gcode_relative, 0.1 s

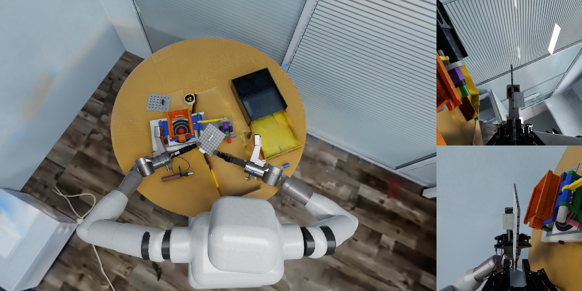R 353 54 166, 39 92 5, 35 -10 -93, 18. L 393 125 173, 31 -92 22, -36 10 93, 3. Camera 38 52 1227, 31 -1 -95, -2 -100 0

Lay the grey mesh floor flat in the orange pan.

T1 G91 G1 X0.7 Y1.7 Z1.0 A0.0 B0.0 C0.0 S16.3
T2 G91 G1 X0.0 Y0.0 Z0.0 A0.0 B0.0 C0.0 S0.0
